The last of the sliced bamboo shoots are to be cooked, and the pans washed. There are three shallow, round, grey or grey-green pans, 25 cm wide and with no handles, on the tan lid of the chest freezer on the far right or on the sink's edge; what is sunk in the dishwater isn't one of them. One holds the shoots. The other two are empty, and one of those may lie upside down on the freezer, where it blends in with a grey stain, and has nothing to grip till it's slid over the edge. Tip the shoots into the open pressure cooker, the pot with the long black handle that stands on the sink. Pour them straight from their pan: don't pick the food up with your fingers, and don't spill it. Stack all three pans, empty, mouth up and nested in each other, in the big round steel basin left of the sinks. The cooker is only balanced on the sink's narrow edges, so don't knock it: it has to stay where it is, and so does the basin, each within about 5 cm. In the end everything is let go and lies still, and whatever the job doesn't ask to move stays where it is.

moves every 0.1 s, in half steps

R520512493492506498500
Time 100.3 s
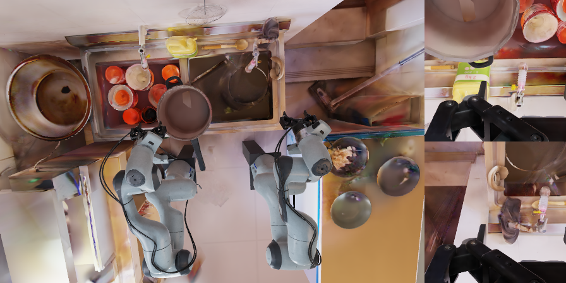C601 R592785230498587549400501494088e586742079 L432787216496588547400498494087e454744068

R541524484486514495500
R578546471475526490500
R613560461465538486500
R641574448457548481460
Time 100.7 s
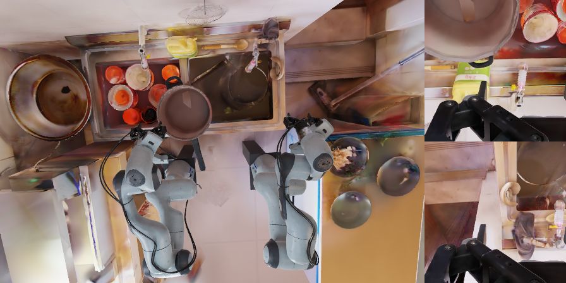C601 R602792226505592539400504505087e582740082 L432787216496588547400498494087e454744068

R656582441451556477460
R660586435450560473460
R660588433448562471460
R659588429450562469463
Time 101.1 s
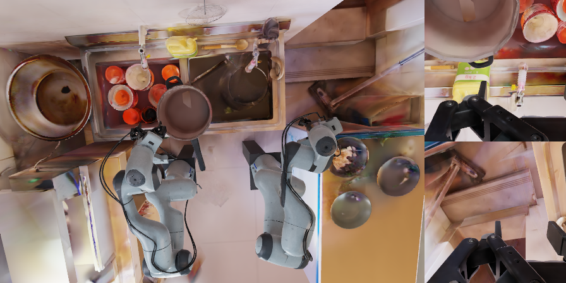C601 R624806216524596513407520530051e572731093 L432787216496588547400498494087e454744068

R657586427450562469472
R655586423452562469482
R653586421454560469492
R653584419456558469500
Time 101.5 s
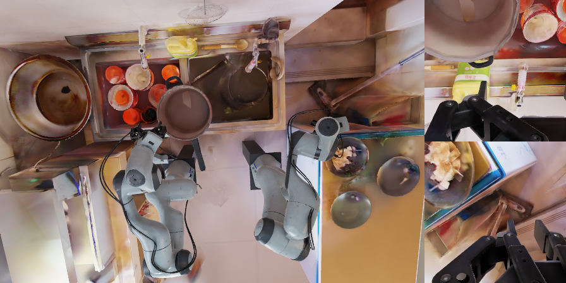C601 R646820202538591481424542549028e570722113 L432787216496588547400498494087e454744068

R651584421458558467500
R638576430464550470500
R624570439468544472500
R599554454475534478500
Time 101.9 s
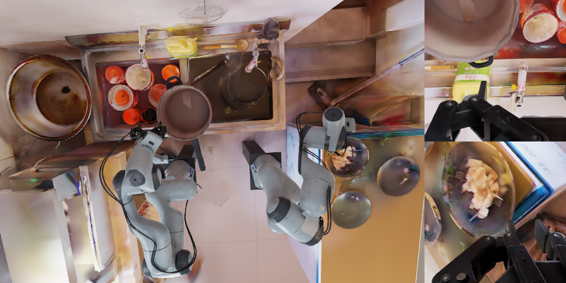C601 R665833190542579456444561556028e579716134 L432787216496588547400498494087e454744068

R580540465481528481500
R553518481487518487500
R535502492493510490500
R520492499494506494500
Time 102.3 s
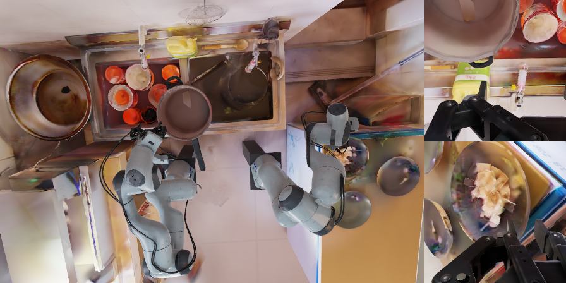C601 R671838187541575448451566557028e587716144 L432787216496588547400498494087e454744068

R514486499496504494500
R512484497496502494500
R510486495496502494500
R508490496
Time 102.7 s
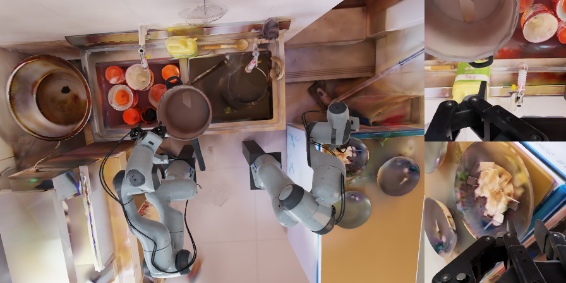C601 R673837187542573447453568557028e588716145 L432787216496588547400498494087e454744068

R506494496
R504498498
hold
hold
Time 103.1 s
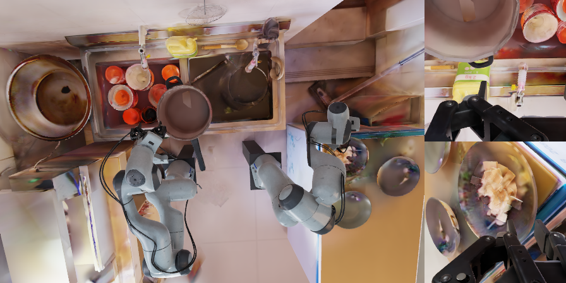C601 R673836187543572446454569556028e588716145 L432787216496588547400498494087e454744068

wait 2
R506524496498500498500
R512546493494500496500
R523584487488500491500
R529616486485500489500
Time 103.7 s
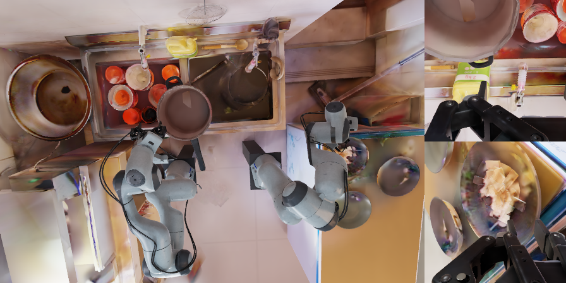C601 R676841185546568443458573553028e592717149 L432787216496588547400498494087e454744068

R531624484487500491500
R533620484490500493500
R537598478
R542578470
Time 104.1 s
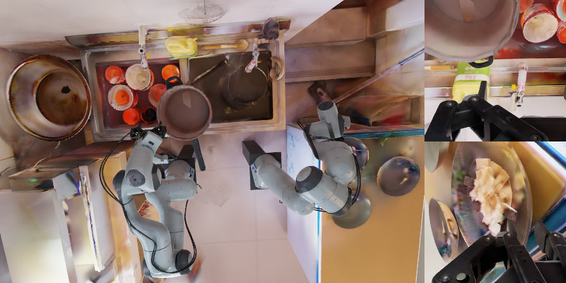C601 R680857181550561438461579547028e605721161 L432787216496588547400498494087e454744068

R542562466
R538552464
R525536477504502502473
R513522489504500502473
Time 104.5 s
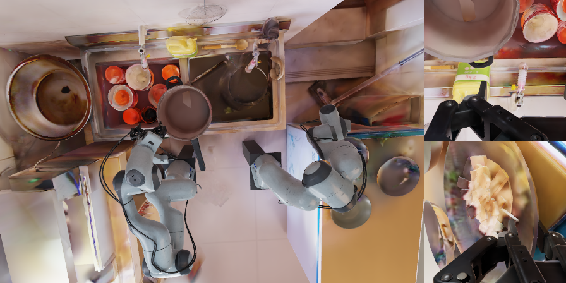C601 R685863176549561438462579547021e611724164 L432787216496588547400498494087e454744068

R504512500504500502475
R500508504504498502485
R500502500504500502493
R500502500504500502495
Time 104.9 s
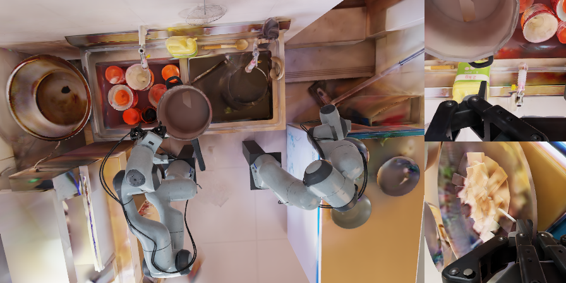C601 R685864176549561438461579548006e612724164 L432787216496588547400498494087e454744068

R500478500504500502495
R500456500502500502495
R498422500
R496390500
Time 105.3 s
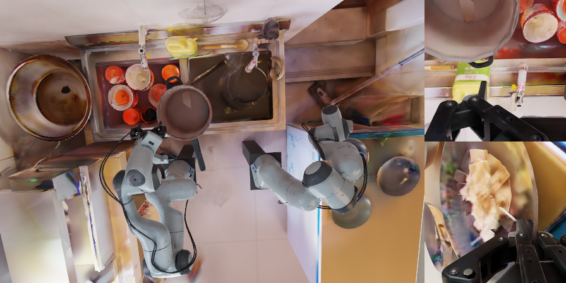C601 R686862176548563439461577550006e610723162 L432787216496588547400498494087e454744068

R494378498
R492376492
R489400483494498498494
R485426477492498498494
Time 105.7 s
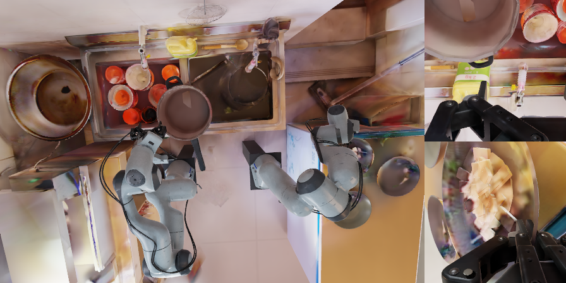C601 R687852179548565441460576552006e604720157 L432787216496588547400498494087e454744068

R483448477492498498494
R485460477490500499494
R489462479490500499494
R491460483490500497494
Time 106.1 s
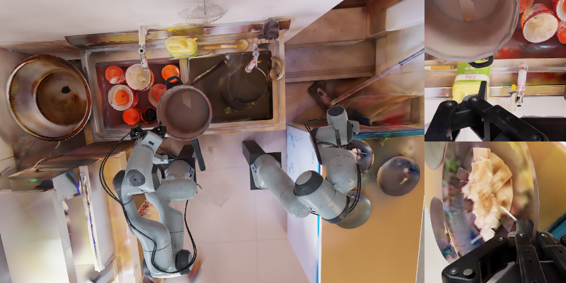C601 R686850177548565441460576551006e602719155 L432787216496588547400498494087e454744068

R495462486492500498494
R495470490
R496482494
R498494496
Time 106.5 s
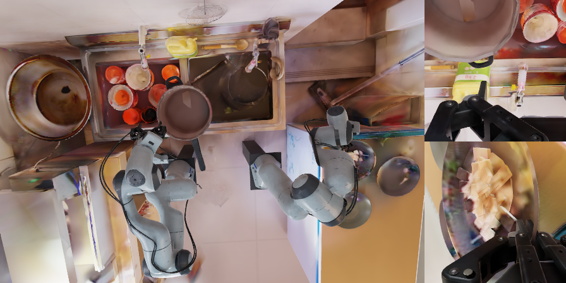C601 R685846176549563439461578549006e599718153 L432787216496588547400498494087e454744068

hold
R502506500
R502506502
R504506504
R504506504
R504506504
R504506504
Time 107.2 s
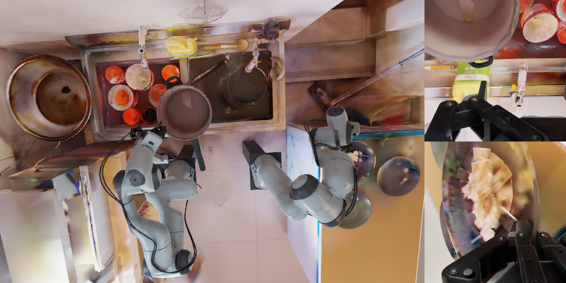C601 R685845175548562439461578548006e598718152 L432787216496588547400498494087e454744068

R504504504
R504504504
R506502506
R506500506
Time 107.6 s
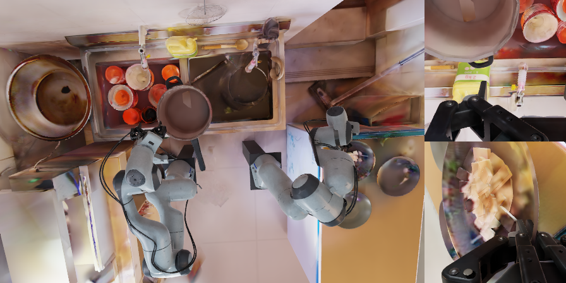C601 R685846175548562438460578548006e599718153 L432787216496588547400498494087e454744068

R506500504
R504500502
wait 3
R493486514502490502494 L486498505498494496500
R486472529502480504494 L473498512497486490500
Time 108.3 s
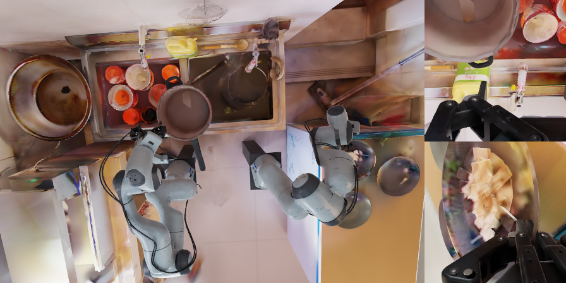C601 R685846177549563439460578548006e598718153 L432787216496588546400499493087e454743069

R471446556502464508494 L449496523495474482460
R457422576499450512494 L432490536492464473460
R438398590499436514494 L411488549490456465460
R424384596499428514494 L396486558488450461468
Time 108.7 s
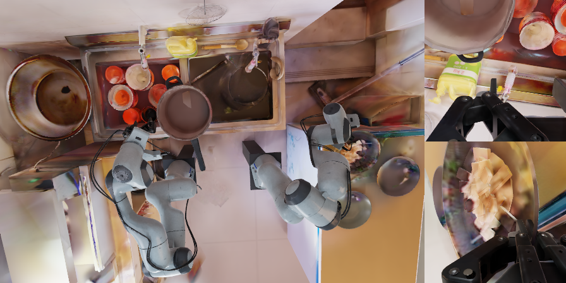C601 R682837190558566451445575537006e591716147 L422787219499590544403510477062e455737076

R412378595499422514494 L386488565487446455477
R408378593497420512494 L382490567487444453486
R405382588497418510494 L380492567487444451500
R403388586496418508494 L378492565489446449500
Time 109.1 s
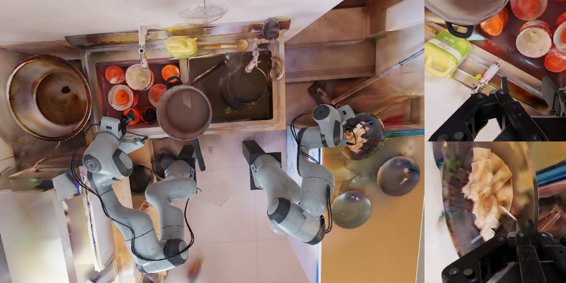C601 R670821206567569474431571511006e578716131 L405786227509590542418530452043e451725091

R401392586498416506494 L378492559489448449500
R401396586498416506494 L379492555491450449500
R399400584500416504494 L393490550493456453500
R399402582500416504494 L405490546495460458500
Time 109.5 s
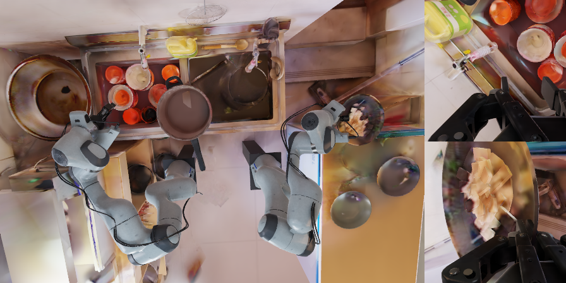C601 R658808219570571496429569484006e572720117 L389786233519588544438545436043e446719106

R397406580502416502494 L429490540496470466500
R395410578504414502494 L448490535496476472500
R393414576506414502494 L472488524497486482500
R391418574506414502494 L491486517497492488500
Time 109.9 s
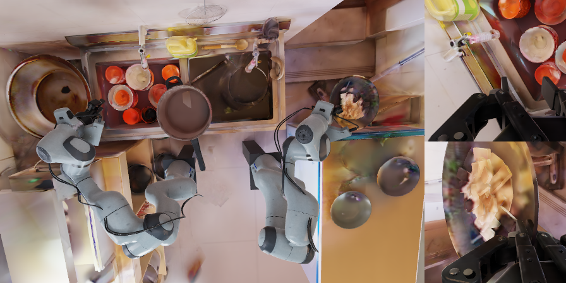C601 R644796230565573522440567456007e574725103 L379787237524585546454552428043e442717117

R388422569508414500494 L503486512498496492500
R386424567510414501494 L508484508498498494500
R382430561510414503494 L510486505498500494500
R380432557512414505494 L510486505498500494500
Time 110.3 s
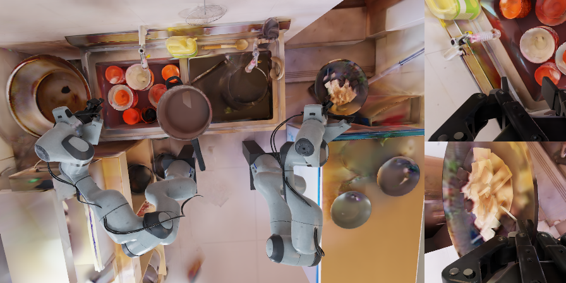C601 R628788239550574544461565435007e583730093 L378786238525585546456552427043e441717118

R379438551512414505494 L506490504
R377440547514414505494 L504494502
R375446539514414507494
R374448535515414509494e629550482
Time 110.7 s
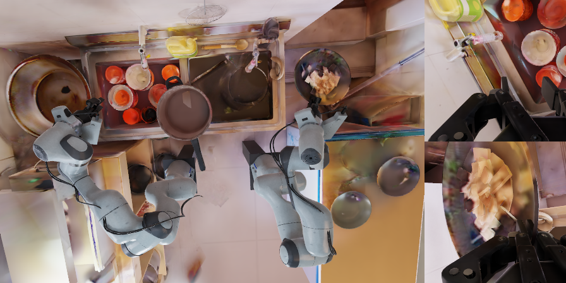C601 R610784245524577560492563422007e601735089 L379785238526585546457553427043e441717119

R374454527515414509494
R373458520515414511494
R371464512515416513494
R372468504515416513494
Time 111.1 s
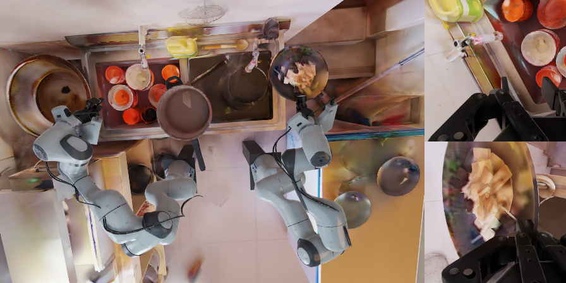C601 R593783247496578563522562425007e619741091 L379785238526585545457553426043e441717119

R374476492513418513494
R375482484511418513494
R375490475509418515494
R376496469509418515494
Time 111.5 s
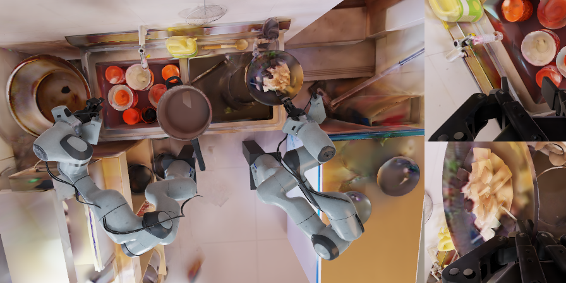C601 R577787244471579554550560438007e636748098 L379785238526585545457553426043e441717119

R376504461509418515494
R376508455507420516494
R377518445507420516494
R378526437505420516494
